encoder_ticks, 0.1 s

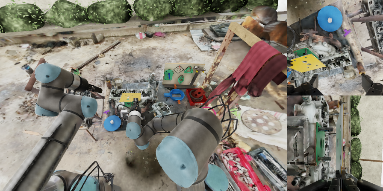R joints 129 -66 124 -209 -130 110, 497 43 214, 93 -9 -37, 36 -3 93, 4. L joints 75 -110 113 -124 -95 8, 480 285 376, 48 -23 -85, 42 91 0, 82. Camera -43 26 924, 63 -4 -77, -8 -100 -2
3512,1297,3463,-336,564,3296,4,2898,792,3334,635,962,2141,82

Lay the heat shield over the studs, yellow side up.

3514,1306,3467,-351,561,3293,0,2898,792,3334,635,962,2141,82
